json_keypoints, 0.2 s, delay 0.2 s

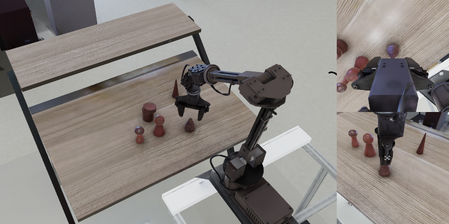R 231 8 74, 1 0 -100, -73 -68 -1, 45. Camera -343 456 865, 57 -37 -74, -53 -85 2
{"arm": {"points": [229.6, 8.1, 194.1, 254.1, 30.3, 74.3, 207.1, -13.9, 73.8]}}

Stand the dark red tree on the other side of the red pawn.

{"arm": {"points": [232.0, 7.2, 156.1, 255.4, 28.7, 36.0, 208.3, -14.1, 36.1]}}
